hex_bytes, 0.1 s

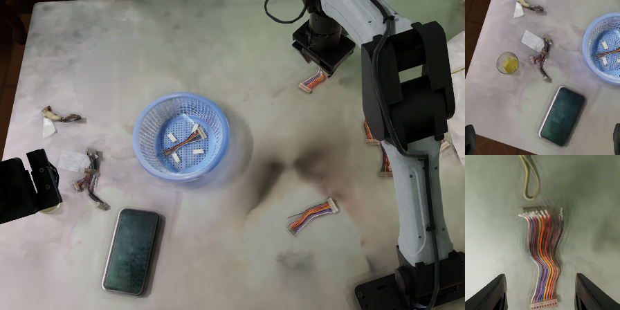R 86 829 504, 0 100 1, 69 1 -72, 49. L -343 542 177, -15 88 45, 96 2 28, 98. Camera 864, -10 93 36, 99 11 0

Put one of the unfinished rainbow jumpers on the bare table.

801800825800800800819800800800800800800000
